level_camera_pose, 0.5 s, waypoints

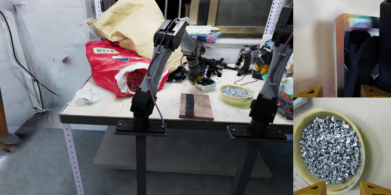R 571 358 964, -40 88 26, 91 40 6, 24. L 293 478 1098, 31 88 36, 83 -43 36, 29. Camera 521, 0 47 88, 100 0 0
R643589491460588526591540506024 L573619524531588536583457536029

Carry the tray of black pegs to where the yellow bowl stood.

R643589491460588526591540506025 L573621524530589534584458535030
